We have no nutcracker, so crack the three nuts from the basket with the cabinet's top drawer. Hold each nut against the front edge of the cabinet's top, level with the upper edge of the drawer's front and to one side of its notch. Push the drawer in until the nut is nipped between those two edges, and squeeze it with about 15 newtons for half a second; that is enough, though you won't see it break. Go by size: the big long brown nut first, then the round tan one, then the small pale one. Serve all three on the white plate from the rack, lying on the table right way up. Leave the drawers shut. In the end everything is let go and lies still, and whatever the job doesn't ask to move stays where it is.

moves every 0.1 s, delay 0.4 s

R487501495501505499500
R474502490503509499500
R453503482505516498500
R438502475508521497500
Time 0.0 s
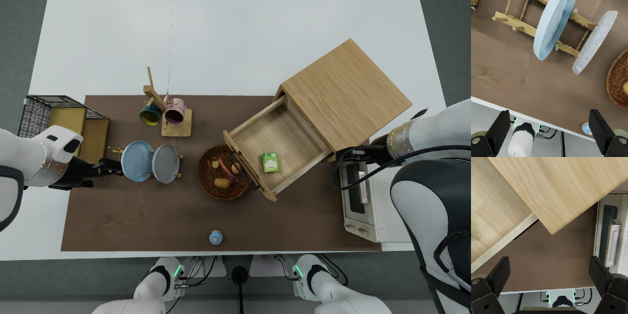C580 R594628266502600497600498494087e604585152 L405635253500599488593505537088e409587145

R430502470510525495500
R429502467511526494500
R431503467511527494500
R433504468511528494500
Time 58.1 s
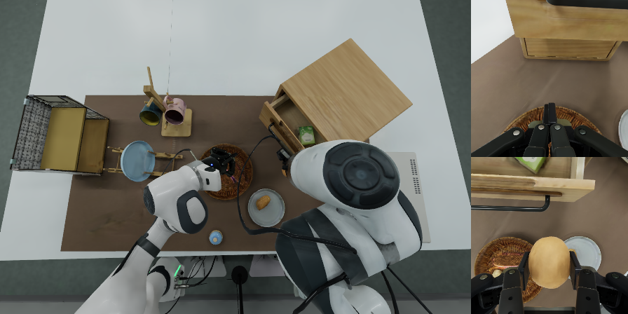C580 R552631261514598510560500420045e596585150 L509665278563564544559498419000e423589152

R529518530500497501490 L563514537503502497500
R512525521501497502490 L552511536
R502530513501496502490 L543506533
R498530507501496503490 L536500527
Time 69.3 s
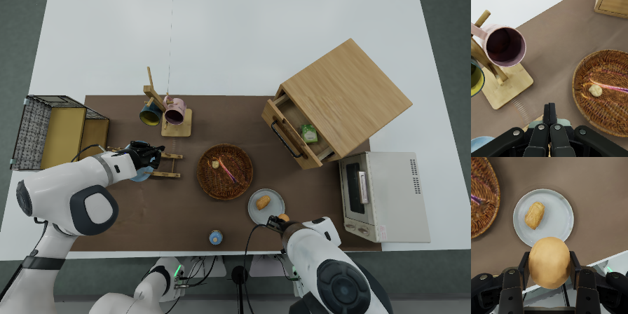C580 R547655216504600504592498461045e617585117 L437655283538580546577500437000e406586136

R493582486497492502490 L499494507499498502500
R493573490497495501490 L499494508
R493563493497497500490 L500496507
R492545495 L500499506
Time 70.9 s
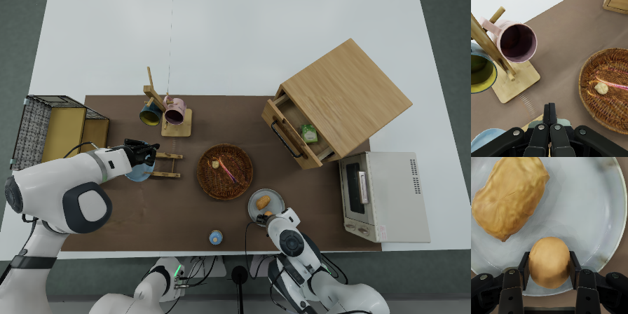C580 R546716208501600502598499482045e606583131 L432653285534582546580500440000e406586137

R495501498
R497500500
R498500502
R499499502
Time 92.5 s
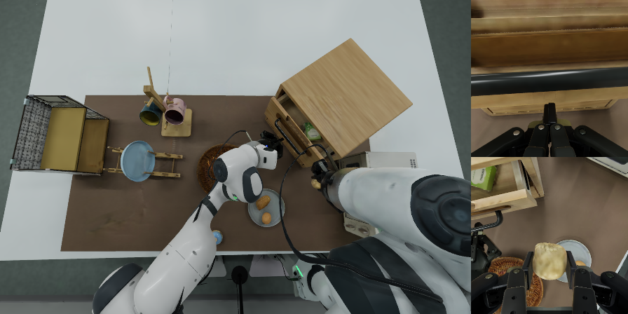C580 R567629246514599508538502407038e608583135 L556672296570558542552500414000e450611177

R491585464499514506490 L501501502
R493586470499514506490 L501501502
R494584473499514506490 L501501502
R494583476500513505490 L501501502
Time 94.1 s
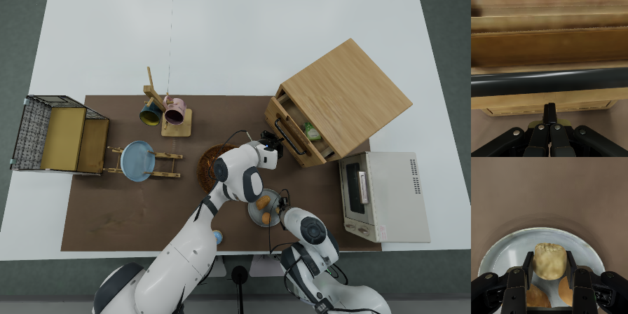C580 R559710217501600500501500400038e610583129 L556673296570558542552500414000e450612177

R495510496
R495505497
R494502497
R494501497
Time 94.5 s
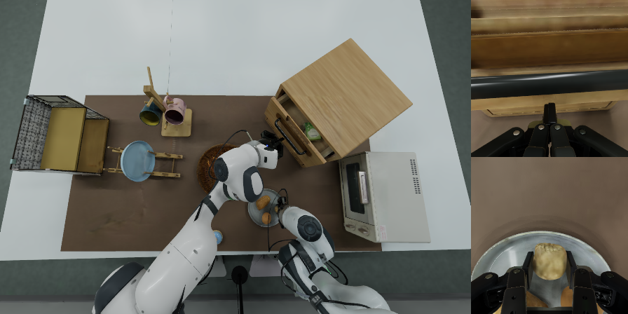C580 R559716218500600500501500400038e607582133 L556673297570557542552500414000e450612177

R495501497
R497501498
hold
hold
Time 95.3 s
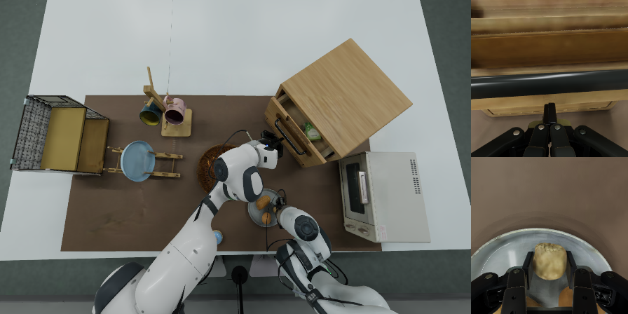C580 R558717217500600500500500400038e606582134 L556673297570557542552500414000e450612177

R500500500500500500514
R500500500500500500514
R500500500500500500508
hold
hold
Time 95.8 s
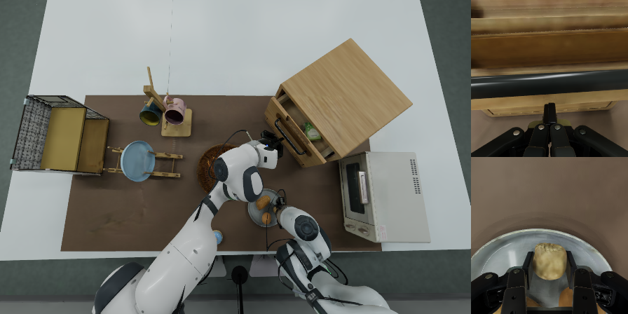C580 R558718217500600500500500400041e605582134 L556673297570557542552500414000e450612177

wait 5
R500486500 L506500503
R500472500 L511500507
R501454500 L517500511
R503439498 L521501514
R511430499 L524502516
R519427500 L525502517
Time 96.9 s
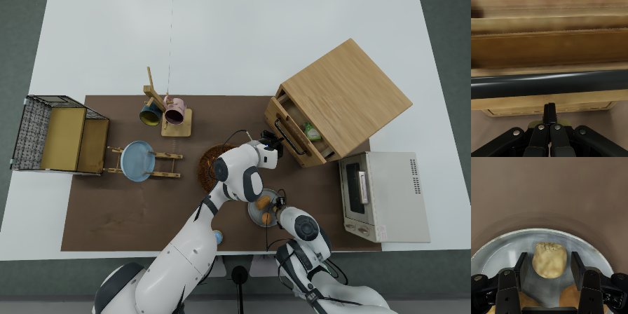C580 R557717217500600500500500400052e606583133 L556672297570557542552500414000e451612177

R534429505499500499522 L526502517
R547432510499499499522 L526502517
R551443512499498499534 L523503515
R550453511499497498522 L520503513
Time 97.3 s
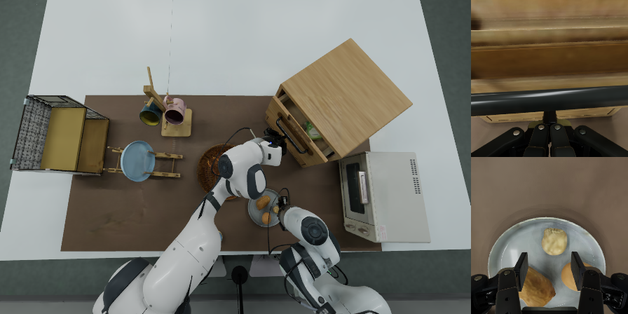C580 R557703219499600500499500400052e610583126 L560672300570557543552500415000e453616179

R536470505499497498512 L518503511
R523482501499497497500 L516502510
R513491497498497497500 L515502509
R510494496498497497500 L515502509
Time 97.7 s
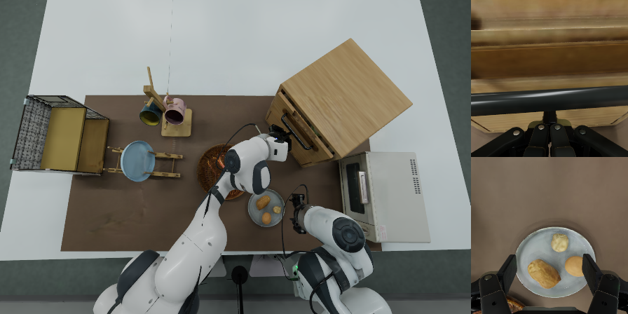C580 R567684222498600501497501400081e616585117 L565672303570557543552500415000e457621181

R510495496498497497500 L512502507
R510495497498497497500 L509502505
R508495498499497498500 L508502504
R505496499 L508502504
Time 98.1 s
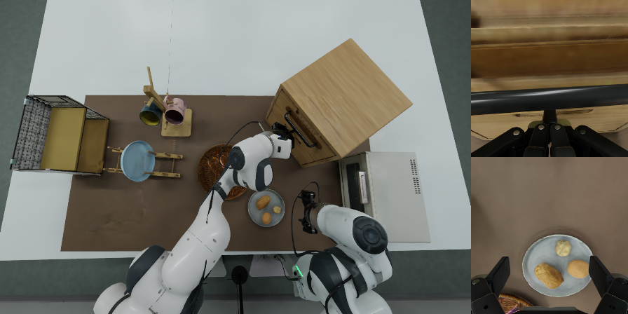C580 R572680224497600501497501400087e617585114 L568672305570557542552500415000e459625183

R502497499 L508502504
R500499498 L508502504
R499500498 L497501496
R498500499 L486500488
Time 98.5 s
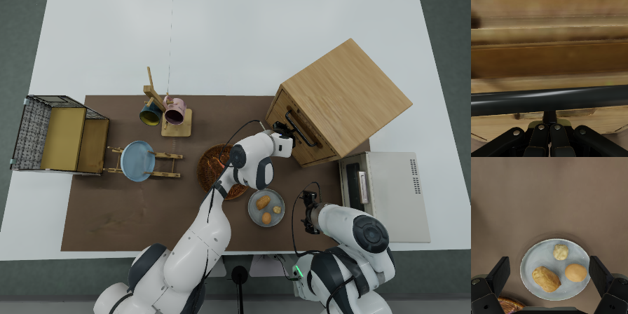C580 R574679223500600500499500400087e617585114 L569672306570558542552499414000e459627184

L470498477
L455496467
L441488462
L433482460500502502500
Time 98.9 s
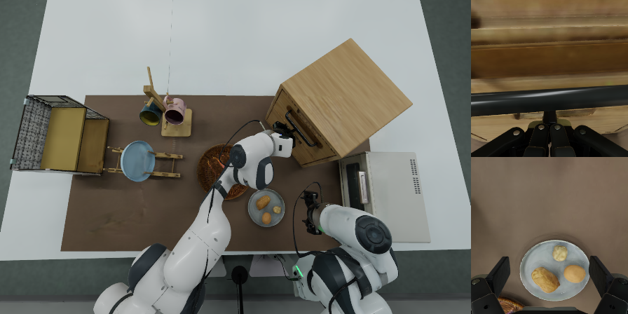C580 R575678223500600500500500400087e617586114 L569672306570558542552499414000e459626183

L425472468500503503500
L421466476500503503500
L429468482500503503500
L440472484499504502500
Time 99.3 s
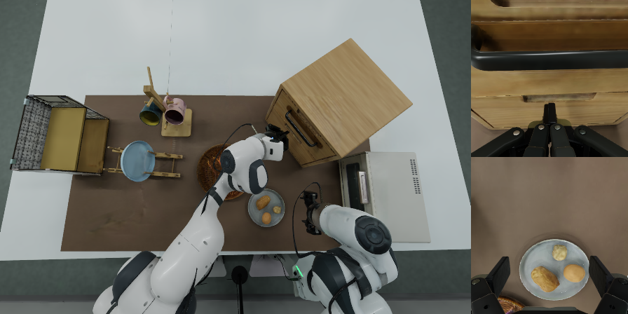C580 R574678223500600500501500400087e618586114 L562672304571556544553499415000e455619181

L461484484499504502500
L479495484500503502500
L491502484500503502500
L497505486500503502500
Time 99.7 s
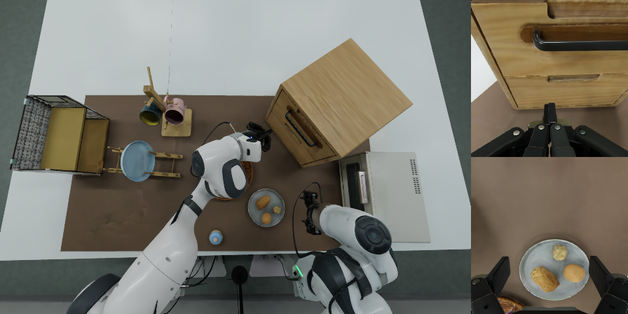C580 R574678223500600500500500400087e618586114 L539660302570556544554500416000e442605174

L498504488500503502500
L499502489500503501500
L499500490
L499499492
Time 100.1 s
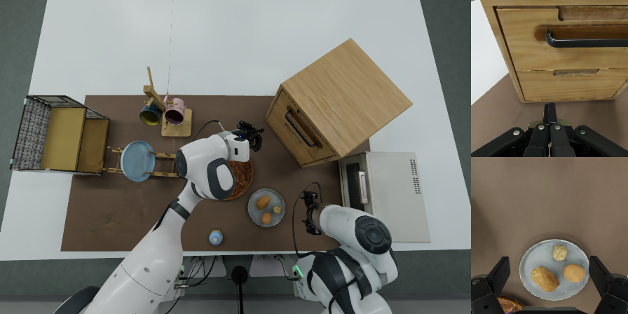C580 R574678223500600500500500400087e618586114 L532657301570557544553499415000e437601171

L499498496
L499499498
hold
L500501502
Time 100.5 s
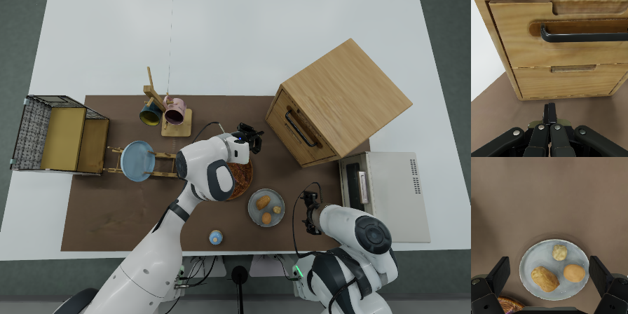C580 R574678223500600500500500400087e618586114 L532658299570557542552500414000e436600170

L500501502
L500500503
L500500503
L500500503
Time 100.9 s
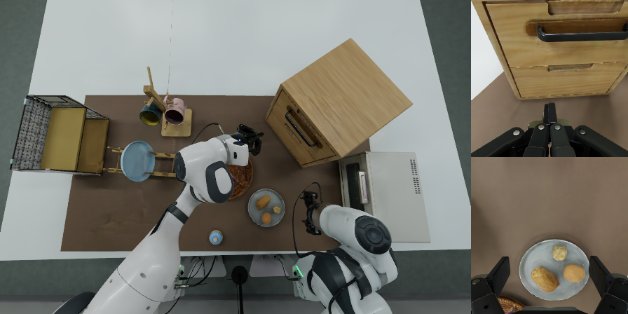C580 R574678223500600500500500400087e618586114 L532657297570557542551500414000e436599169

L500500502
L501500502
L502500502
L502500502
L502500502
L501500502
L501500502
L501500502
L501500502
L501500502501500500540
L501500502501500500540
L501500502501500500540
L501500502500499500540
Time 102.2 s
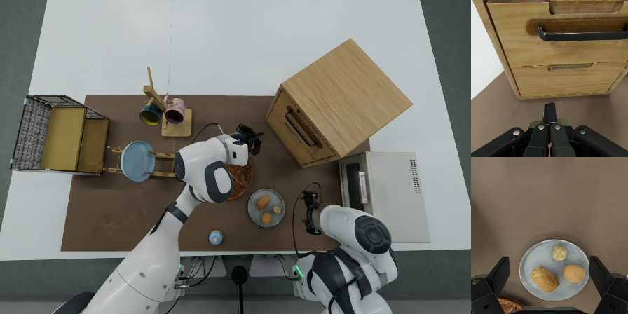C580 R574678223500600500500500400087e618586114 L531657297571557542551499414000e436599170

L500500501500499500540
L500500501500499500540
L500499501500499500537
L500499500500499500525
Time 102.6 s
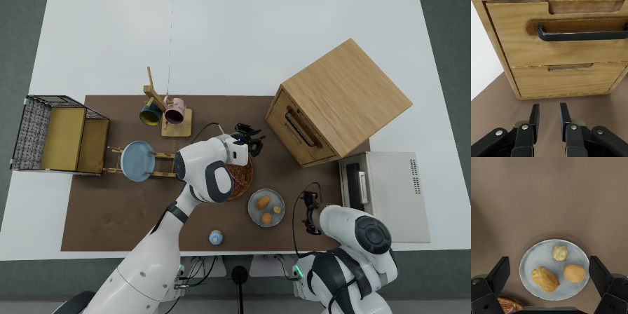C580 R574678223500600500500500400087e618586114 L532658297571557541551500414026e436599170

L500500500500499500513
hold
hold
hold
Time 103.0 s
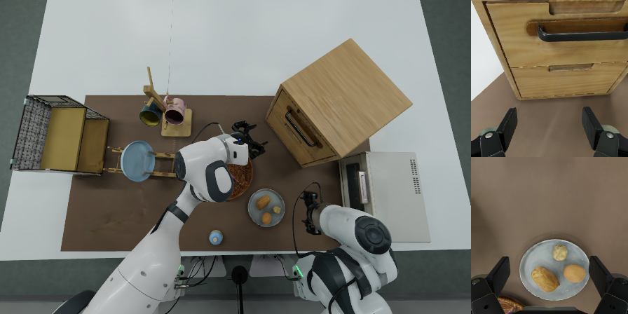C580 R574678223500600500500500400087e618586114 L532657298571557542551500414081e436599170

hold
hold
hold
hold
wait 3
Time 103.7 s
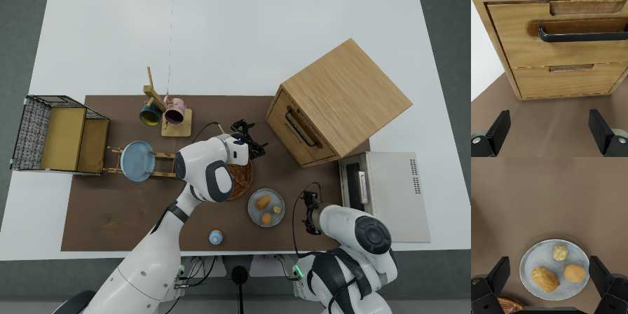C580 R574678223500600500500500400087e618586114 L532657298570557542551500414088e436599170

hold
hold
hold
hold
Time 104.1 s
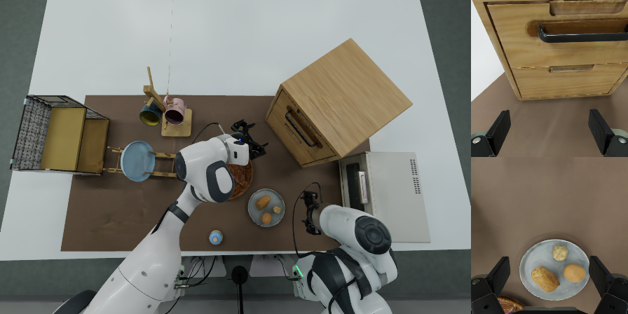C580 R574678223500600500500500400087e618586114 L532657298570557542551500414088e436599170

hold
hold
hold
hold
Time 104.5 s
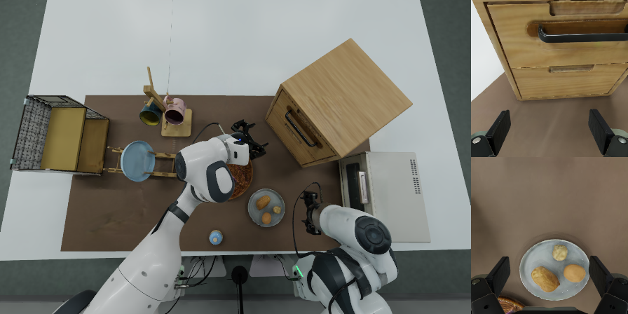C580 R574678223500600500500500400087e618586114 L532657298570557542552500414088e436599170

hold
hold
hold
hold
